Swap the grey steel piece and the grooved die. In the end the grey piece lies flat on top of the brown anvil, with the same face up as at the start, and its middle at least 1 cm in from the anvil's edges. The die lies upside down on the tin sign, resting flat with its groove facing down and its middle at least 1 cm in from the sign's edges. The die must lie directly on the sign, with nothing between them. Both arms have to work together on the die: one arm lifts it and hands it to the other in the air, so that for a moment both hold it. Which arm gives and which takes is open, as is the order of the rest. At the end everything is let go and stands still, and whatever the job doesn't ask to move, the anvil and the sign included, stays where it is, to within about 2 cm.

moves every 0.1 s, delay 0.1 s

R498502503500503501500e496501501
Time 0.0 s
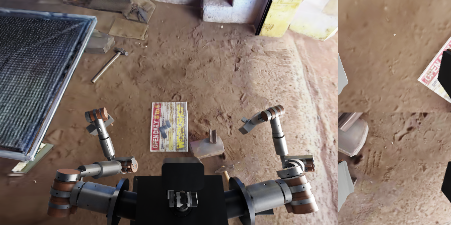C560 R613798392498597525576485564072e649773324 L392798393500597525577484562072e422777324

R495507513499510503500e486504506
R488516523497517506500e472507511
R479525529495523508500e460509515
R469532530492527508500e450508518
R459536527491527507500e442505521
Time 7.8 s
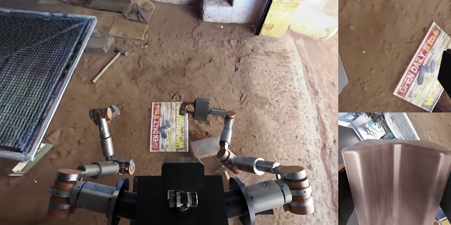C560 R517785423403508523494585447054e566765334 L408791416514586550577459549072e415779324

L575479539514507481500e478505500
L585479526511509477500e477505500
L590480512507509474500e477505499
L591483497501509472500e477504499
L587485485496509471500e477503499
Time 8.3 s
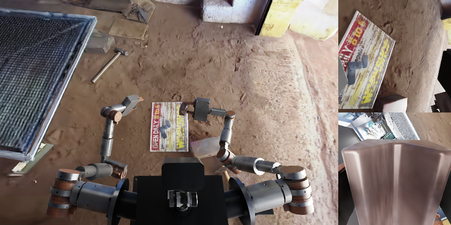C560 R517785423403508523494585447054e566765334 L449780429551562560557424531072e405781324

L579488475492509471500e478503498
L569492468488508473500e480502498
L557495467486506477500e483502498
L546496468486505480500e485501498
L535498472486504484500e488501499
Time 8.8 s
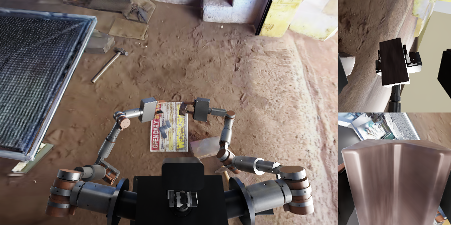C560 R517785423403508523494585447054e566765334 L487773416583536542518411541072e395783323

L523500480489503489500e491500499
L512500488494502494500e495500500
L504501495498501498500e498500499
hold
hold
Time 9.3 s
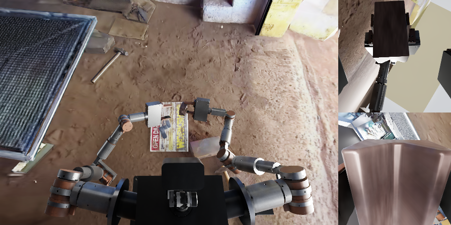C560 R517785423403508523494585447054e566765334 L495773408589529534507415552072e392783324

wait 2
L513504505499500500500e508498506
L540513515497500499500e523491518
L560519519497500500500e533486527
L550515513e528486522
L523505504e513493510
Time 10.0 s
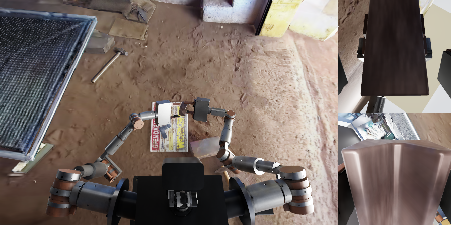C560 R517785423403508523494585447054e566765334 L512779414589530534507417555072e399780330

L505501500
hold
hold
hold
L500500500500500500460
L500500500500500500460
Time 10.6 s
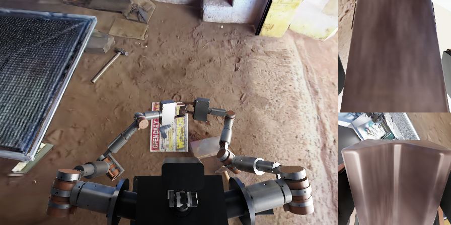C560 R517785423403508523494585447054e566765334 L516779414590530533507417555063e402778332

L500500500500500500460
L500500500500500500460
L500500500500500500460
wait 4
L500499500
L500498500
L500498500
Re508508496 L500497500
Re511510495 L500497500
